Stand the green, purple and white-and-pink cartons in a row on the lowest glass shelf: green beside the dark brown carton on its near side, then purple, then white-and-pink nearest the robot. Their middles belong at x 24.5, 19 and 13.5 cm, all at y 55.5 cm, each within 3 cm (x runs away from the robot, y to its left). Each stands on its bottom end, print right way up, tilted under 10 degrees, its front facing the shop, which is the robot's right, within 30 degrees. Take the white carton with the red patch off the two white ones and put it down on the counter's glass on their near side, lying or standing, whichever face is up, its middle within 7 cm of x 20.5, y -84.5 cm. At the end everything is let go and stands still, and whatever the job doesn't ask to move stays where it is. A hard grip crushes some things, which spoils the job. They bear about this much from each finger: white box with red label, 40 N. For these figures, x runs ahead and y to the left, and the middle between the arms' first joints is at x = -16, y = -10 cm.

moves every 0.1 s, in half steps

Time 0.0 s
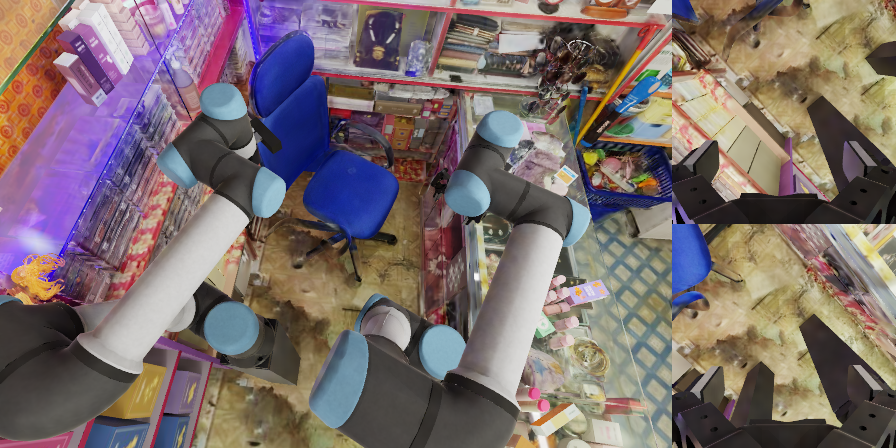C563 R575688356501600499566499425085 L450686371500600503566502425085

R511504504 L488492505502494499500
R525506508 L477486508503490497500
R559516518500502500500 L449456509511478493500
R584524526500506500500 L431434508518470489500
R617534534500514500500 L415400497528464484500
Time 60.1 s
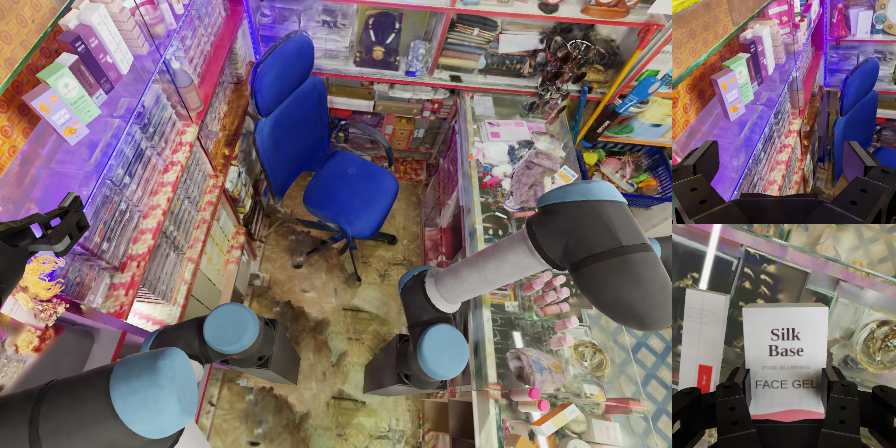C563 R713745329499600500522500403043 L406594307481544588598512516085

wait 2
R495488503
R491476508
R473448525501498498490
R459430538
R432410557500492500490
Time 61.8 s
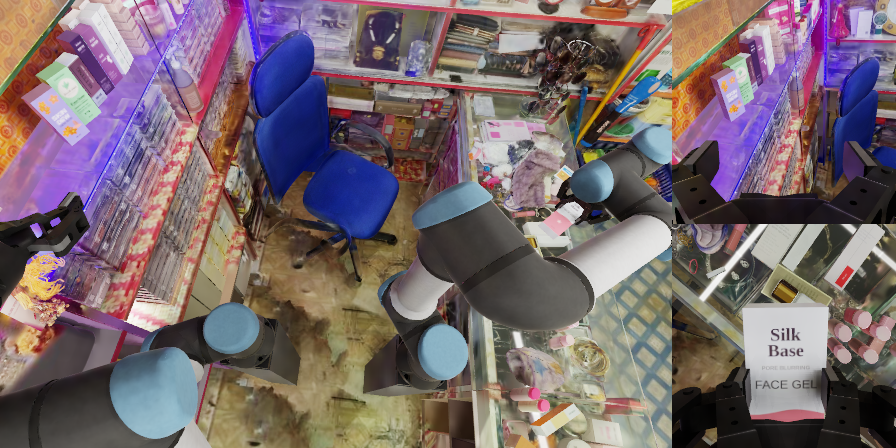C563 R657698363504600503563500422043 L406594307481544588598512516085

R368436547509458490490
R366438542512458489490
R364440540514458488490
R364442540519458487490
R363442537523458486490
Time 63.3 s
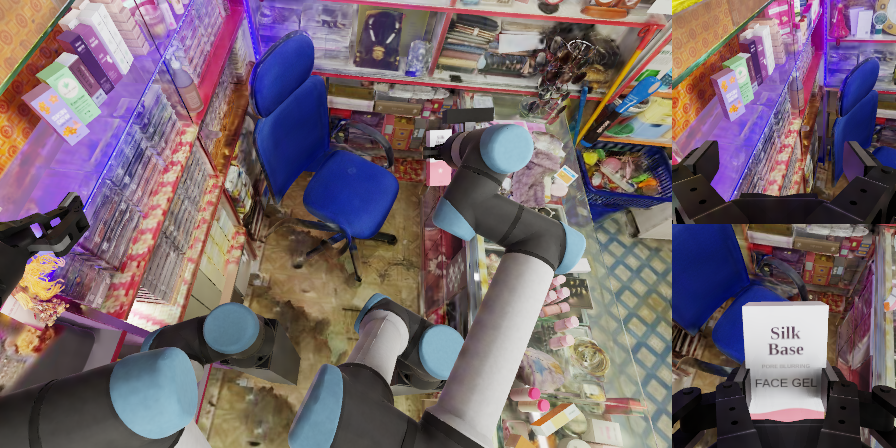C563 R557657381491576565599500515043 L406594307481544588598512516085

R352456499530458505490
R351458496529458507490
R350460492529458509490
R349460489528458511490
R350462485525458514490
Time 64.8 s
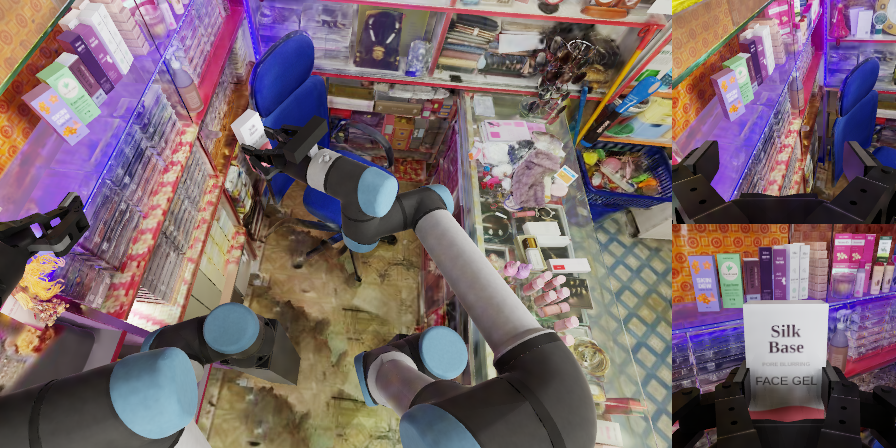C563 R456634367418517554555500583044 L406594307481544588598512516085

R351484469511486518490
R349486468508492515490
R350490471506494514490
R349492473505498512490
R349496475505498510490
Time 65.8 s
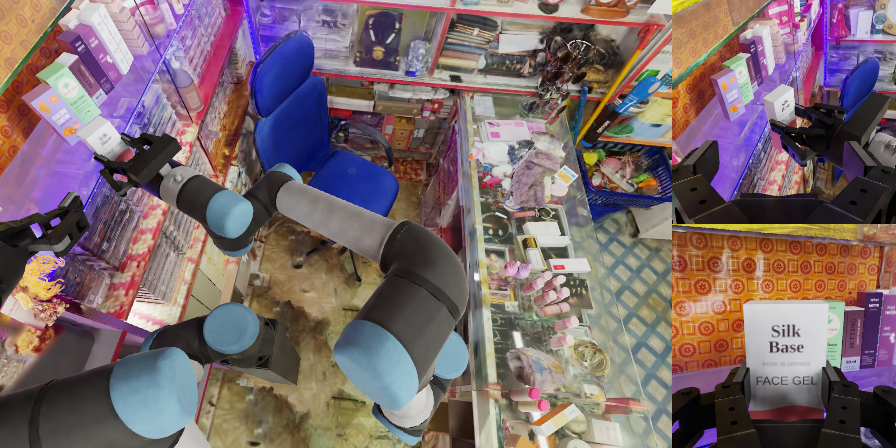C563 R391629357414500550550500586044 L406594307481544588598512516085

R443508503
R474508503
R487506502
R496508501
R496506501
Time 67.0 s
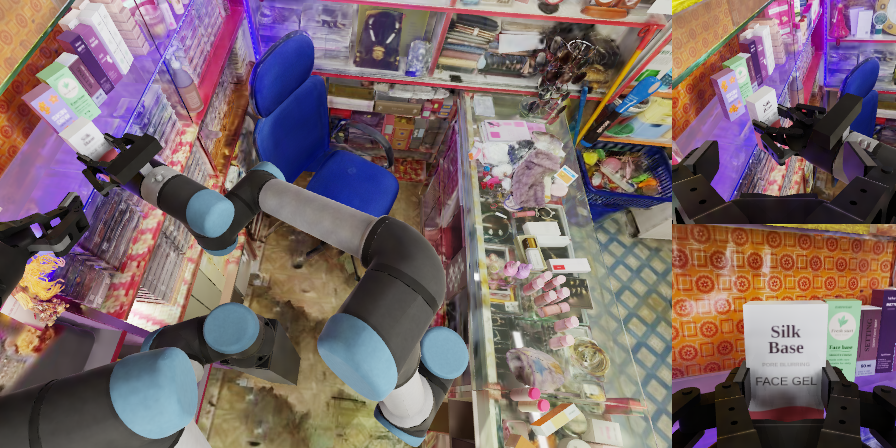C563 R384630358414501550550500586044 L406594307481544588598512516085

R438504512
R415506518499500502490
R405508523
R403510529
R409510531
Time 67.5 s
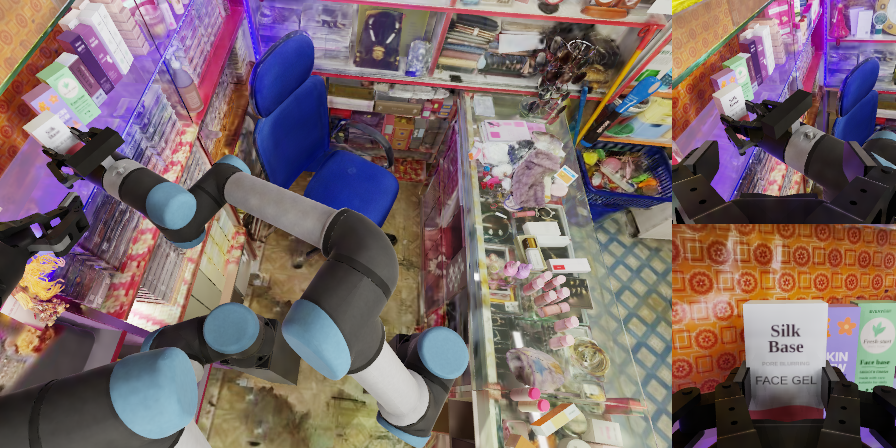C563 R364631363414500550550500586044 L406594307481544588598512516085

R429508528
R443506522
R461506519
R466506515
R478506512
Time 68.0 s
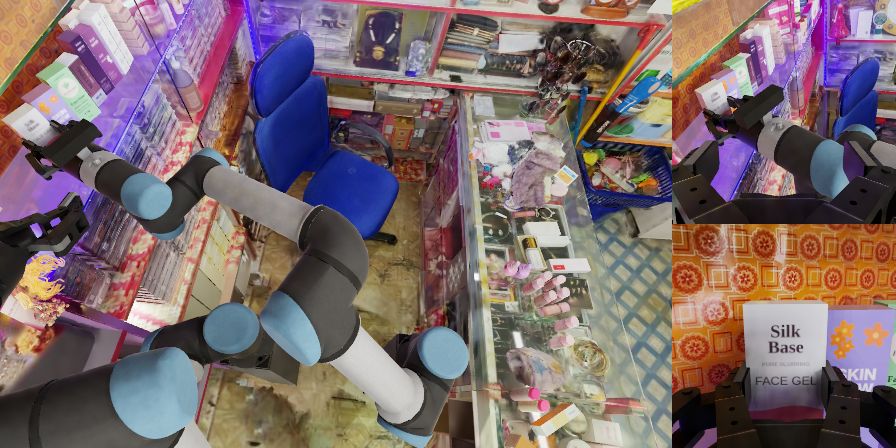C563 R353633368414500550550500586044 L406594307481544588598512516085

R481508509
R490510505
R495512503
R500508500
R498506499
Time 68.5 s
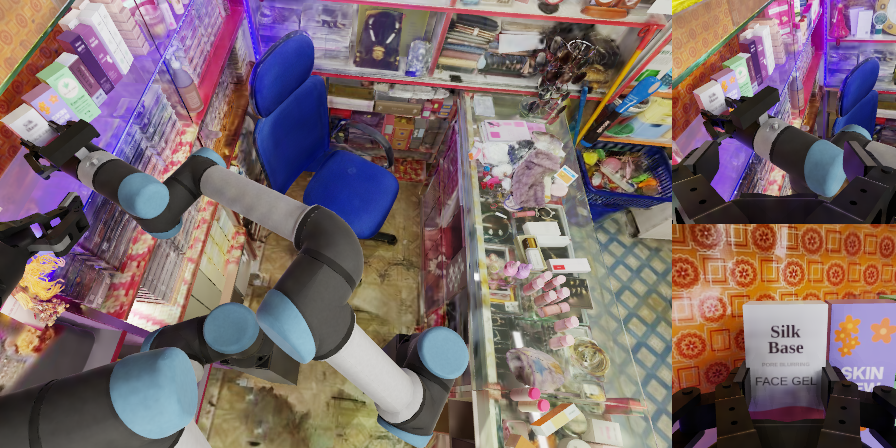C563 R351634369414500550550500586044 L406594307481544588598512516085

R500504500
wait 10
R499504502500500500522
R499504502500500500522
R498504499500500500522
R500502500500500500514
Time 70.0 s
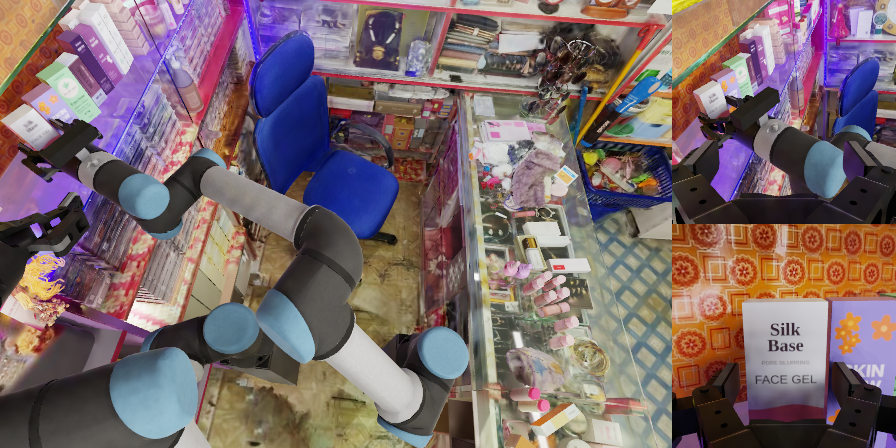C563 R351634369414500550550500586065 L406594307481544588598512516085

hold
hold
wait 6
R510498495
R520498489
R541496477
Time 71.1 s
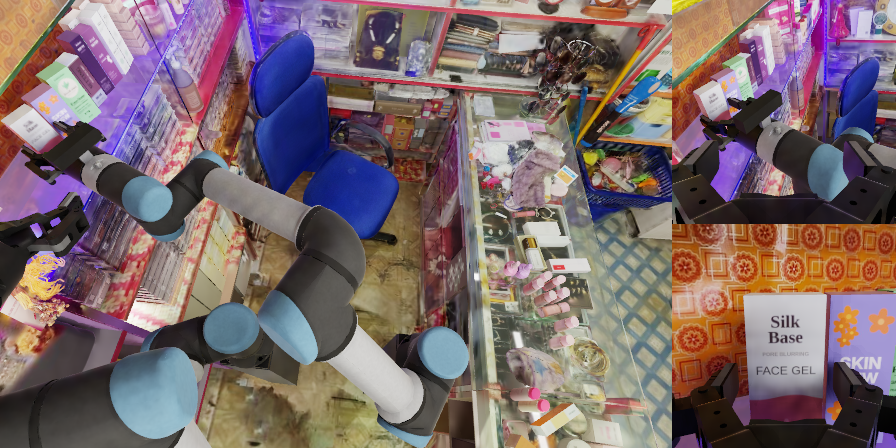C563 R353635367414500550550500586066 L406594307481544588598512516085

R553494470
R577492454502500501513
R592490447502500501513
R599488443502500501518
R596488446499500502507
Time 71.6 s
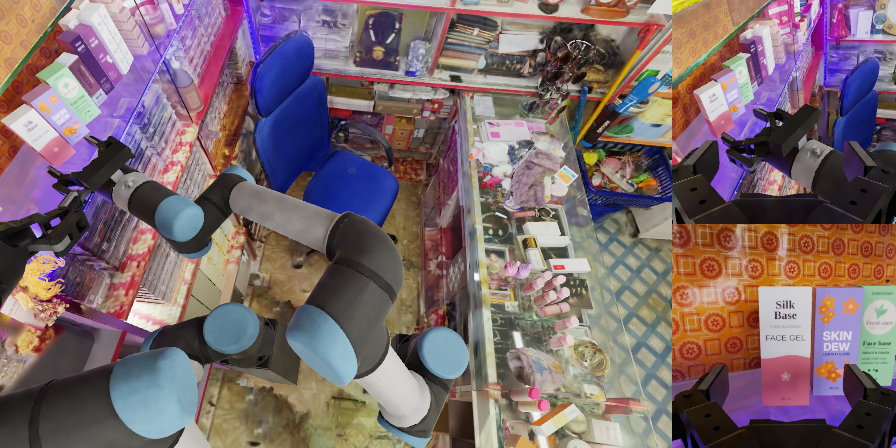C563 R371636357414500550550500586082 L406594307481544588598512516085

R571488459499500502506
R551488472
R522490488
R512492495
R502492499
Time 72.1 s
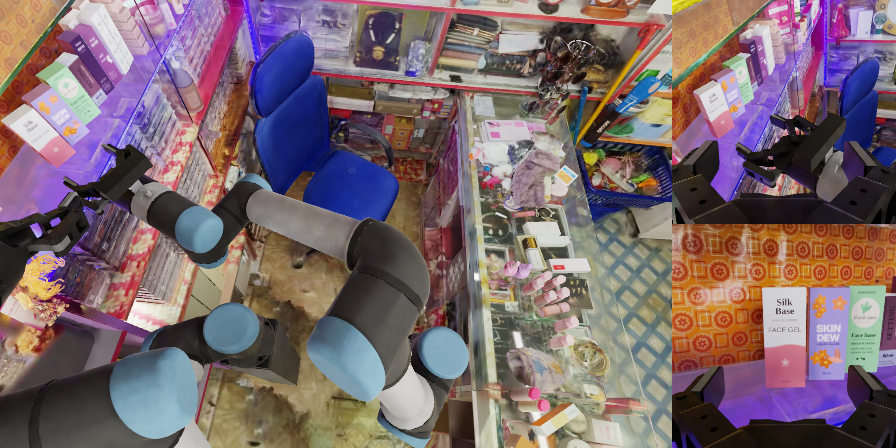C563 R379635352414500550550500586085 L406594307481544588598512516085

R502492499
R502494499
R502496499
hold
hold
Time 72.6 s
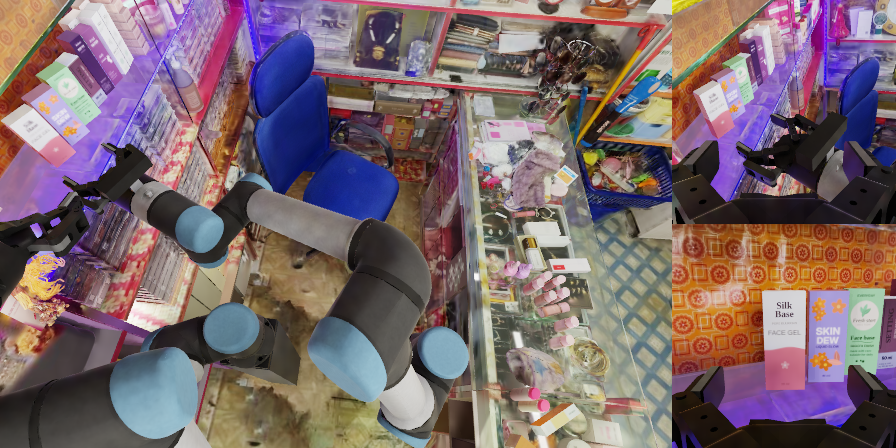C563 R379635352414500550550500586085 L406594307481544588598512516085

hold
hold
hold
hold
hold
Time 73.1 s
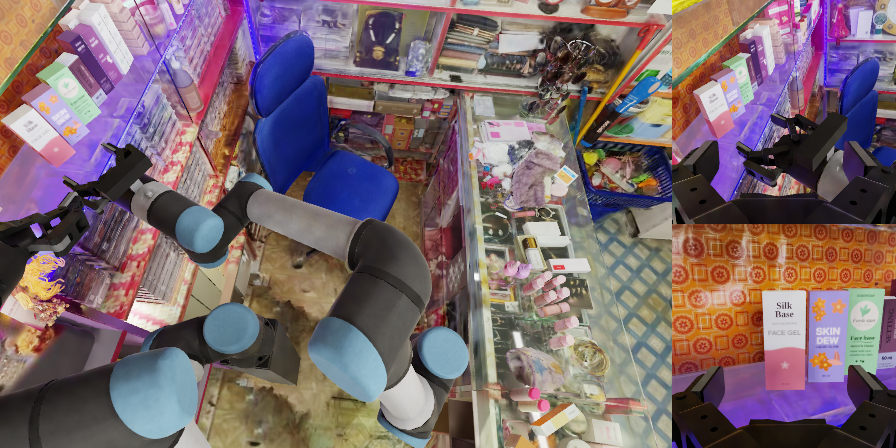C563 R379635352414500550550500586085 L406594307481544588598512516085

hold
hold
hold
hold
hold
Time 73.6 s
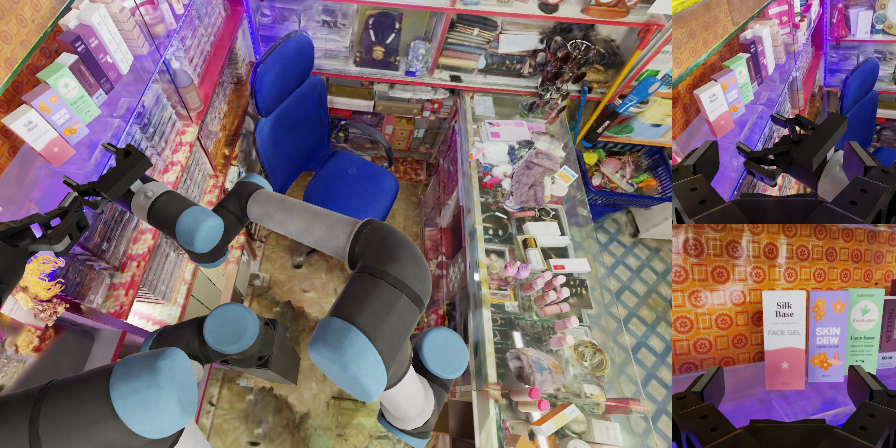C563 R379635352414500550550500586085 L406594307481544588598512516085

done
